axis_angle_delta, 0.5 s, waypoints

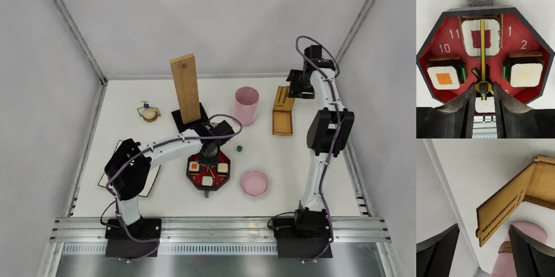R 550 -319 143, 41 -5 -91, -90 11 -42, 61. L 232 28 84, 27 -1 -96, -12 -99 -2, 21. Camera -160 2 970, 49 3 -87, 0 -100 -3

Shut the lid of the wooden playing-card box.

right position: 0.2 0.2 -1.4; rotation: 0.17 0.42 0.89 1.2; gripper: 6.2
left gripper: 0.0
